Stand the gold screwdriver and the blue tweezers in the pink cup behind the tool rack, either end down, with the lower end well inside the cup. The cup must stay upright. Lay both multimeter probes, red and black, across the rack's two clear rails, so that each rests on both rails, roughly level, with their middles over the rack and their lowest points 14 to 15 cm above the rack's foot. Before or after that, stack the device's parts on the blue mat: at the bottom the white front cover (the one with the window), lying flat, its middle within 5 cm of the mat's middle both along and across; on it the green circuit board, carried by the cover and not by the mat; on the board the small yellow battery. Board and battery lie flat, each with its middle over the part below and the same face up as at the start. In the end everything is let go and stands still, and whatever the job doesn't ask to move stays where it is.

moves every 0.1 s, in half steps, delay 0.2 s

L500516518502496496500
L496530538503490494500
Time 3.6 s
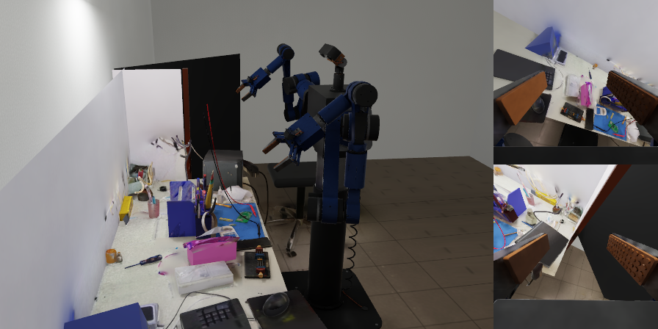C520 R490615824424565491461466586075 L514612567422563492462463585076

L498554560503484488500
L500572580506480484500
L501584589504478480495
L501584589502480480495
L505556553497492486500
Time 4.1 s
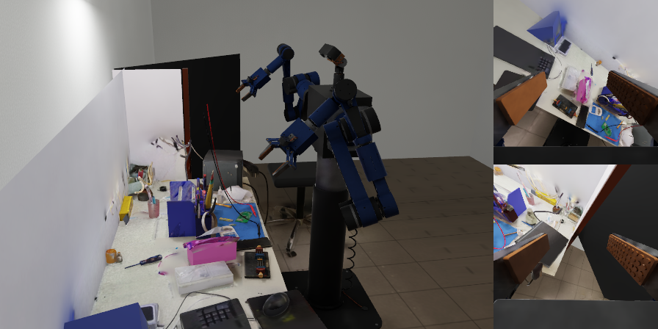C520 R490615824424565491461466586075 L512626585431571483442461572075

L503552553497494486500
L500538546503490490500
L502554560499492486500
L497576590508480485495
L502590603502484480495
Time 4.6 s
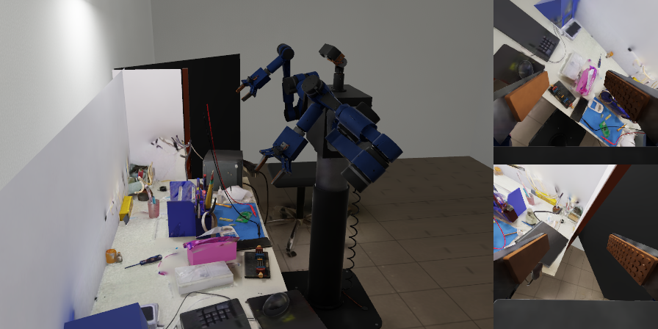C520 R490615824424565491461466586075 L512638598441578478430466563072

L504590601504482478495
L504590603506482478500
L504588601506480480500
L504588601508480481500
L504588601508478481495
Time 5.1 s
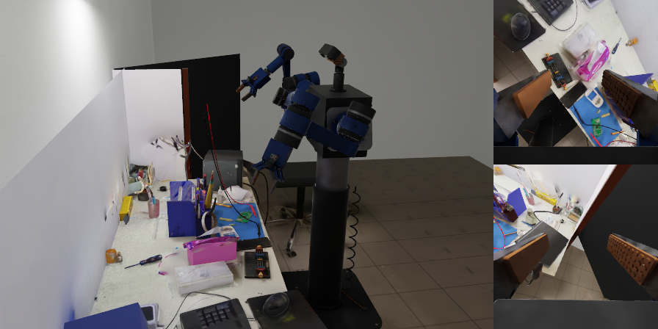C520 R490615824424565491461466586075 L511661625461588473413474542067

L504586599508476481495
L504586601510478481494
L504586601510478481500
L504584601508476481500
L502584601508476481500
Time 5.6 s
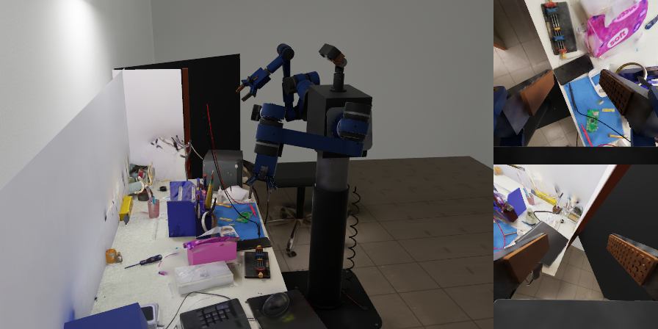C520 R490615824424565491461466586075 L511684651482595474403487519061

L502588581508482485500
L504592559507486489500
L505572531505492494500
L505554507
L504528500
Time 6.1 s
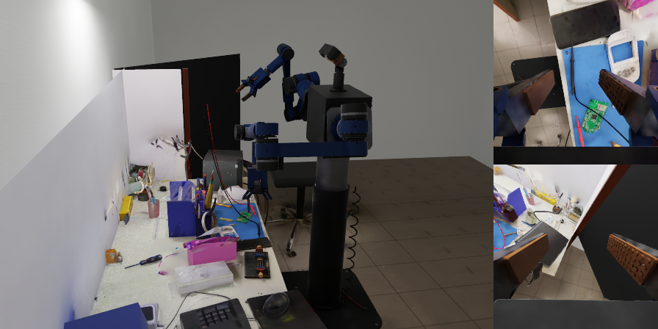C520 R490615824424565491461466586075 L511706672500598478400500500060

L504506502
hold
hold
L504520498500502500476
L509540495500502500476
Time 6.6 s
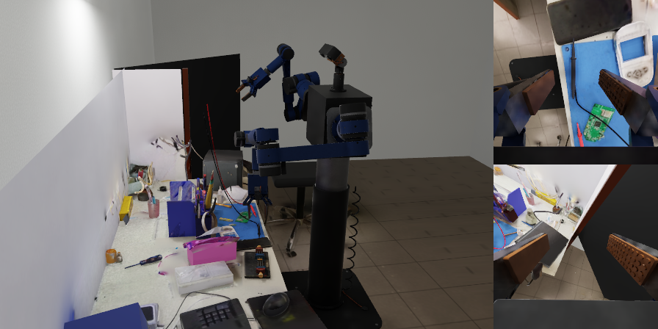C520 R490615824424565491461466586075 L511712672501598478400501500060

L511546493500500498477
L509546495500500498493
L504534498
L502524500
L502512500
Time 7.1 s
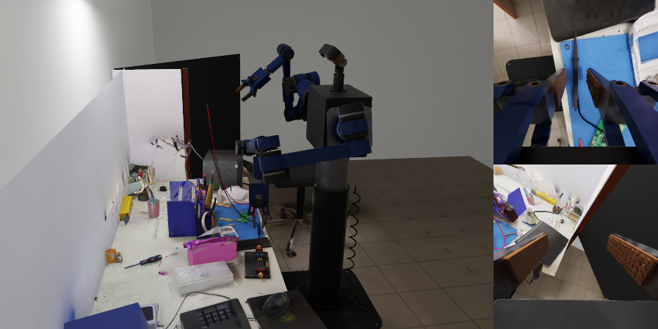C520 R490615824424565491461466586075 L513721670501598478400501500028

hold
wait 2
L500502502
L500504502
hold
L500502500
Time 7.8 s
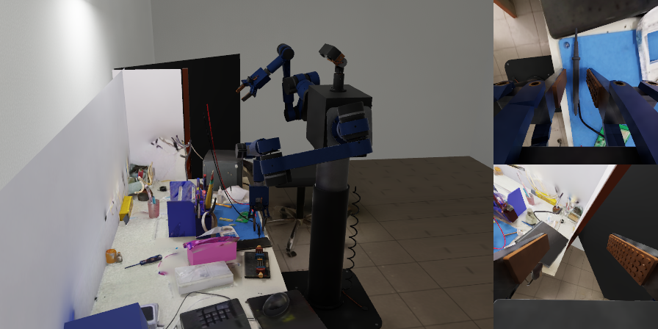C520 R490615824424565491461466586075 L513724670501598478400501500028

L500504500
L500506502
L500506500
hold
L500504500
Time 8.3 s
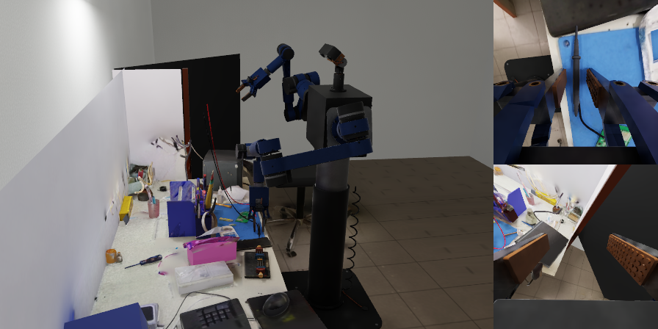C520 R490615824424565491461466586075 L513725670501598478400501500028

L500504502
L500500500
hold
L500500500
L500498500
L500496500
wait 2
L500498500
L500496500
L500498500500500500472
L500500500500498500472
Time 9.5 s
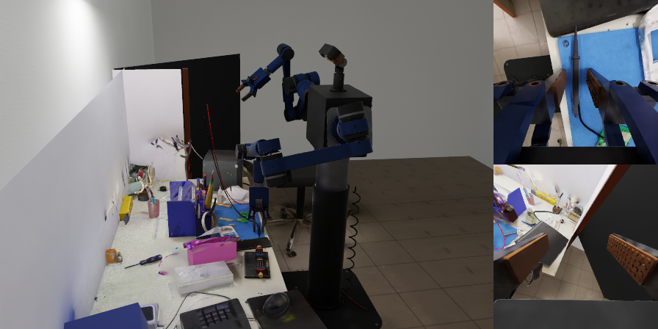C520 R490615824424565491461466586075 L513725670501598478400501500028

L500500500500500500484
L500498500500500500494
L500498500500500500493
L498500500500500500492
L500500500500500500492
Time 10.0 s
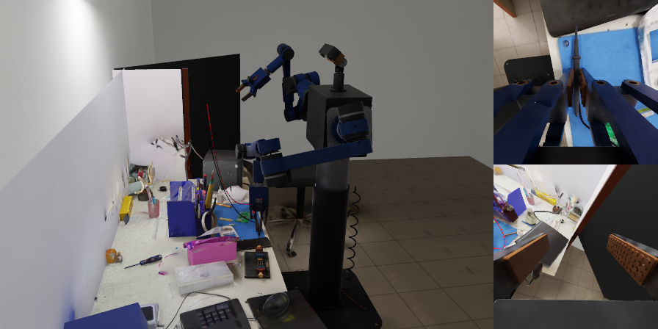C520 R490615824424565491461466586075 L513725670501598478400501500008

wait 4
L500478500
L500454500
L478428496502510502492
L461408492504522502492
L439402488506536503492
L421406484506548503492
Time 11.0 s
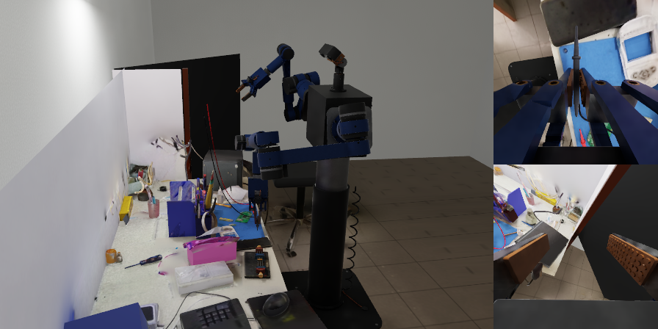C520 R490615824424565491461466586075 L510713670499598479400501507008

L416406480506550503492
L417406482508548503492
L409414483508552503492
L401420484508556503492
L397438488510556503492
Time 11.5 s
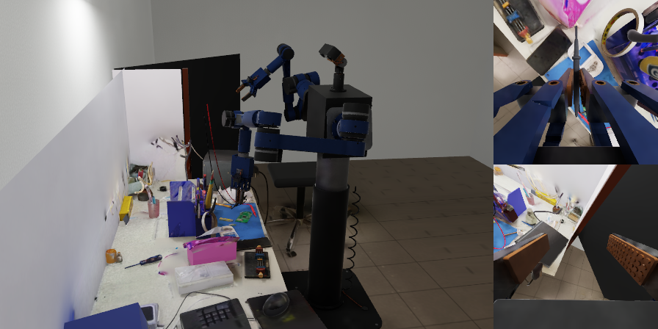C520 R490615824424565491461466586075 L490687666491599488415499553008

L394454492510558501492
L392470494508560501492
L392480498508560503492
L391492505508554501492
L388502511508550501492
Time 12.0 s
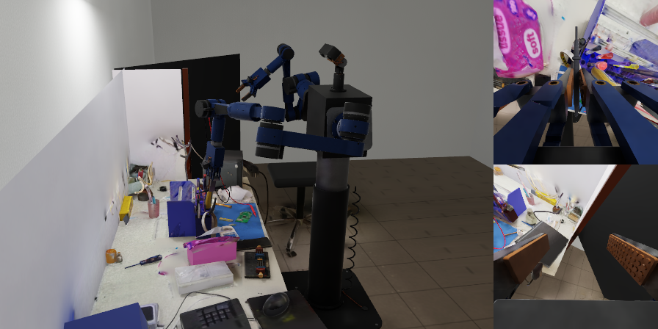C520 R490615824424565491461466586075 L461674663486599503461492592008

L411528526504526500492
L436548538
L466554535
L486552521
L495538510
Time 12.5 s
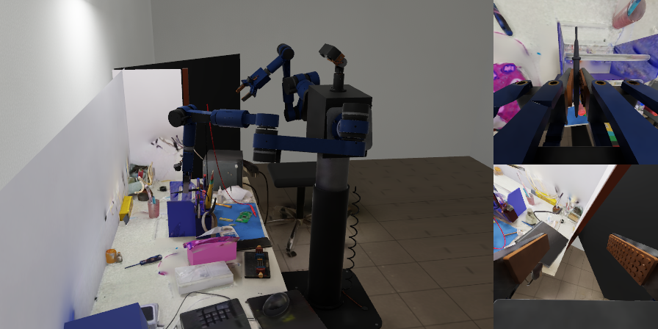C520 R490615824424565491461466586075 L438679669488599511488488599008

L500524504
L500510500500502500514
L500502500500502500513
L500500500500500500511
hold
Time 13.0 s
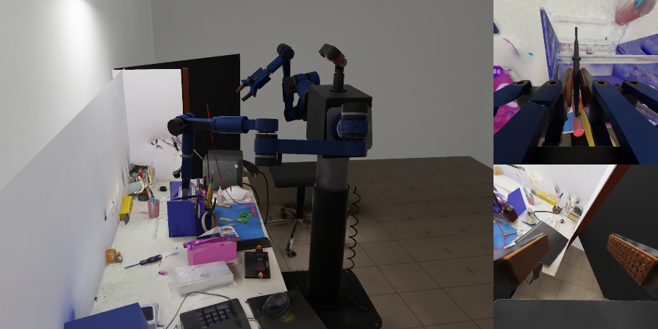C520 R490615824424565491461466586075 L437687671489599511489488599013

hold
hold
L502478498
L504458498
L530448485500496500500
L561446472500490500500
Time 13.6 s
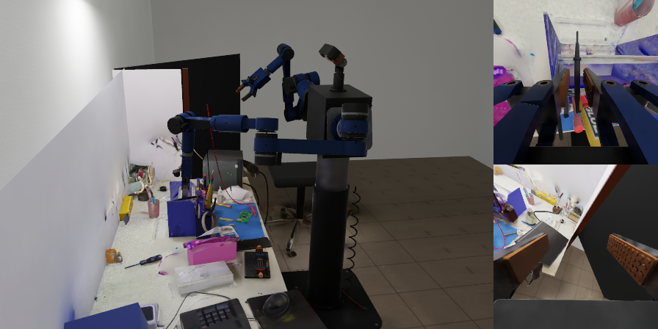C520 R490615824424565491461466586075 L437684671489599511489488599019

L586458460500486500506
L603474456500484498506
L610494464500474498506
L611510477500462496500
L607532498501452494500
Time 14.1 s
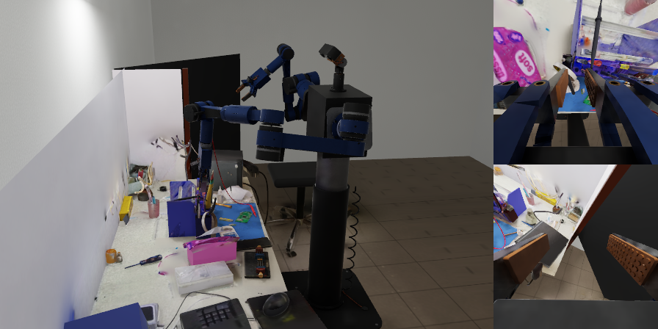C520 R490615824424565491461466586075 L459674663489599509474488596024

L597550515499444494500
L593558539499444492500
L583560556501442492500
L567554579501446494500
L555546596499450494500
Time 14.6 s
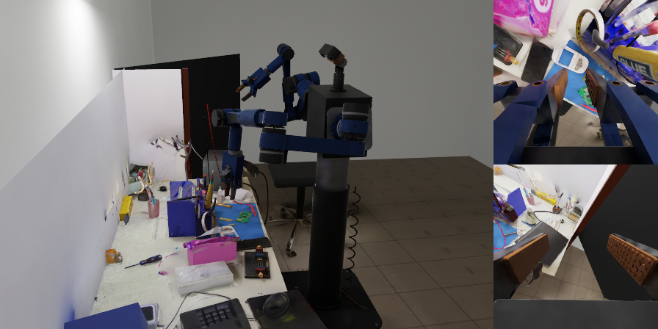C520 R490615824424565491461466586075 L487687669491600504424491564025

L546542605499452494500
L540538610501456494500
L539538612501456494500
L539538612499454494500
L539538612499454494500
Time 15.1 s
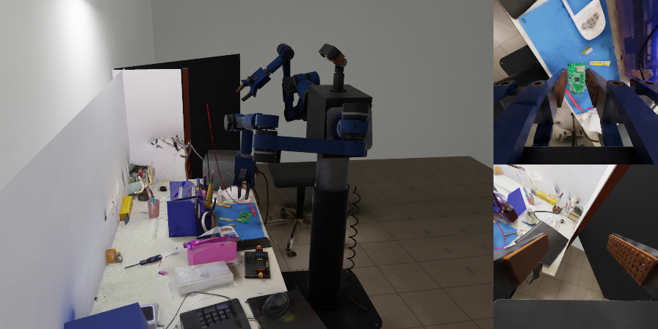C520 R490615824424565491461466586075 L498698697495600500402495521025

L541538613501454494500
L534550588501466494500
L526564563500476496500
L515558532500486498500
L509546509
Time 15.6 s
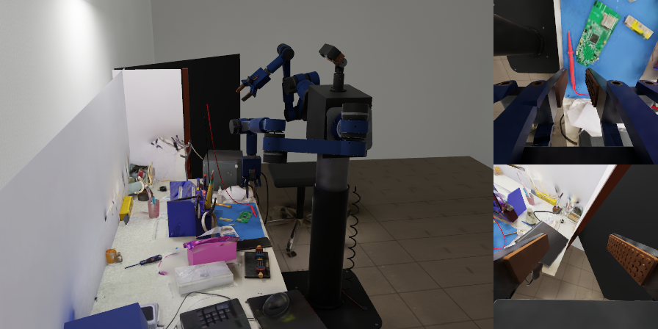C520 R490615824424565491461466586075 L506711722501600499402500482025

L502524500
L502506500
hold
hold
L500514500
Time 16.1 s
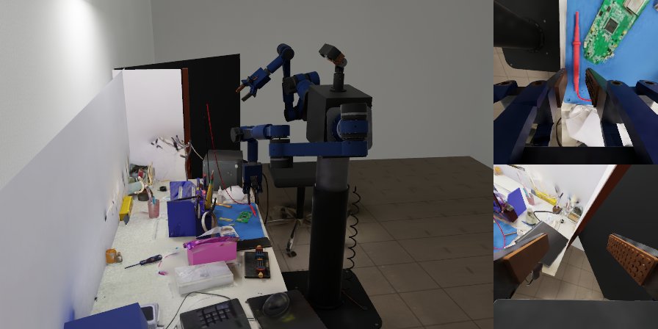C520 R490615824424565491461466586075 L507717723501600499402501481025

L498526502
L500530502
L502530500
L502522500
L502516500
L500508500500500500474
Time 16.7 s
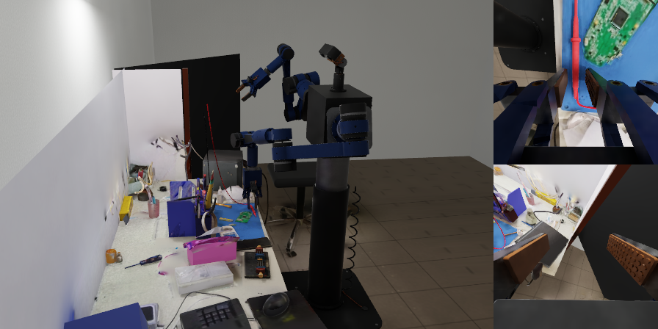C520 R490615824424565491461466586075 L507723723501600499402501481025

L500502500500500500474
L500500500500500500486
L502500500500500500492
L500500500500500500492
L500500500500500500492
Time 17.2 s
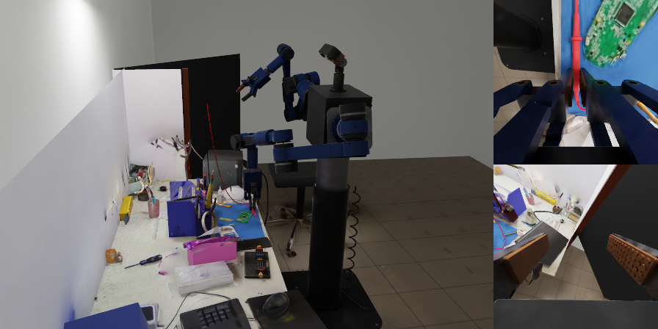C520 R490615824424565491461466586075 L507725723501600499402501481008

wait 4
L500476500
L500452500
L486432477502510502492
L473418451504520504492
L459424422503528506492
L453432403505536509492
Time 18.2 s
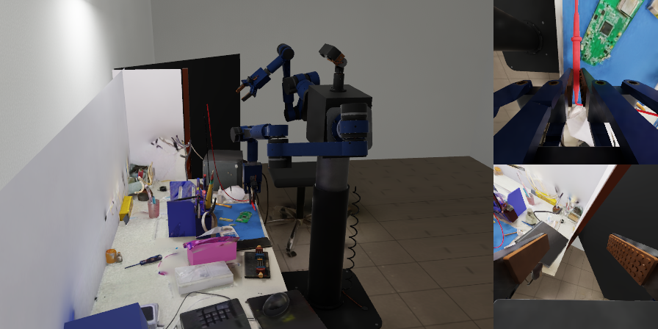C520 R490615824424565491461466586075 L506714720500600501401500487008

L450436397505536509492
L450436397505536509492
L452436399505536507492
L452436397505536507492
L450436397507538509492
